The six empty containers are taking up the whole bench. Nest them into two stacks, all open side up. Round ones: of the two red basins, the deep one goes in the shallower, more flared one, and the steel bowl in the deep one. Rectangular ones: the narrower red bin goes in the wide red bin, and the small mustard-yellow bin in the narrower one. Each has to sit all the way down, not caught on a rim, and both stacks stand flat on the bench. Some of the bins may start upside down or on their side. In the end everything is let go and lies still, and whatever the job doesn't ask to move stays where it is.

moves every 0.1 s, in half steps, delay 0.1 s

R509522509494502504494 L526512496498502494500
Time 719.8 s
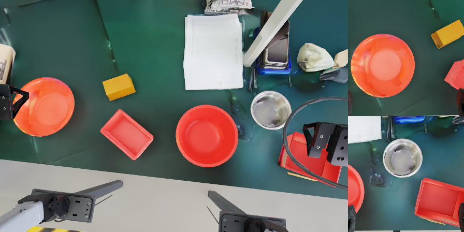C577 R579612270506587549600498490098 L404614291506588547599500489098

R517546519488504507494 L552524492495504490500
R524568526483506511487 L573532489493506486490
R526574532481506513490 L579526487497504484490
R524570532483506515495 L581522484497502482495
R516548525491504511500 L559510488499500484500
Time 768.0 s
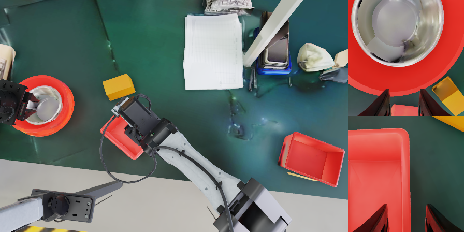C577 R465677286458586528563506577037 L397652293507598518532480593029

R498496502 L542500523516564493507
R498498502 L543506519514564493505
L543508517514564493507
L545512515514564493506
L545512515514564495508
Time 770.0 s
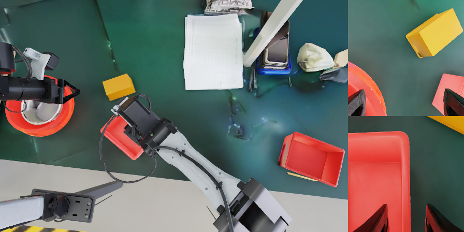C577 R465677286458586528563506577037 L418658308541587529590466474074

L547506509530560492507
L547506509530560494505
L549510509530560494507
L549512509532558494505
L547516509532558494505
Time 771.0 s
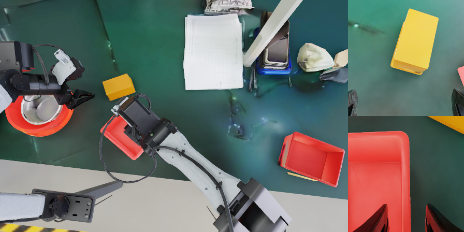C577 R465677286458586528563506577037 L428665314557578528557488418089

L532510500517532491500
L530510498515528491500
L530510498515528491500
L530510498513528491500
L528506496509522489500
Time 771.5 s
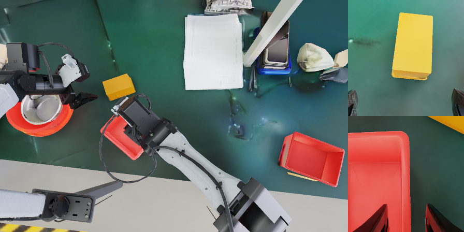C577 R465677286458586528563506577037 L430668316560575528544498410089

L526502496507516489500
L522496494505512490500
L522494493501510490500
L520494493501510490500
L520494495501510490500
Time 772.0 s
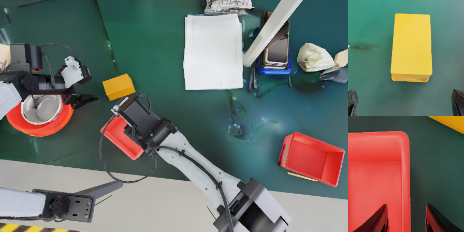C577 R465677286458586528563506577037 L432669316562574527539500408089

L516496495501508492500
L510498497500504494500
L506498498
hold
hold
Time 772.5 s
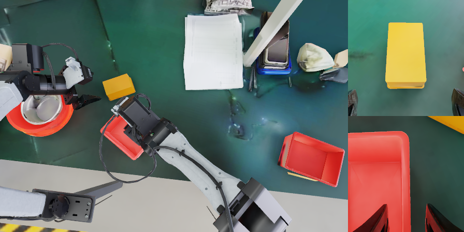C577 R465677286458586528563506577037 L434668315566571525536499407089

hold
hold
R500500500498500500463
R500500500500500500463
R500500500500500500486
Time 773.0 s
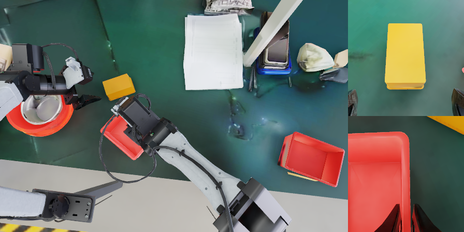C577 R465677286457586528563506577008 L434668315566571525536499407089

hold
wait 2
R500470498
R500442500
R522408496498508500498
R542378495500518502498
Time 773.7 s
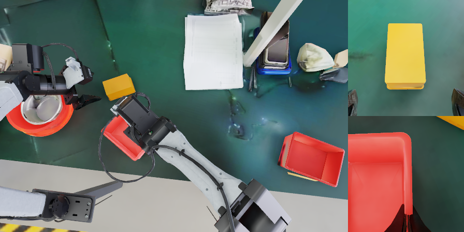C577 R466675285460588525563507577003 L434668315566571525536499407089

R561386490500528506498
R570396495507536510498
R578426495505538508498
R595464481496540500498
R599478477492542497498
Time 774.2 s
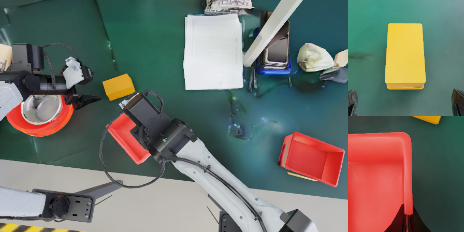C577 R477660282464589530575508566003 L434668315566571525536499407089

R593478480494540498498
R591468482498542500498
R595468479498542500498
R589472480498540500498
R589474480498542500498
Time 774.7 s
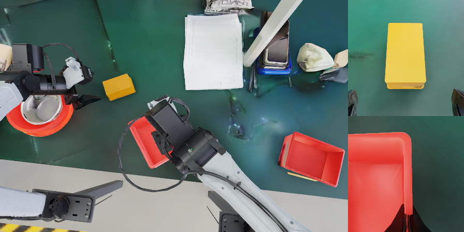C577 R494657278475591532588508546003 L434668315566571525536499407089

R593476478498544500498
R587478478500540500498
R587476480500542500498
R591478478500544498498
R583484478500540498498
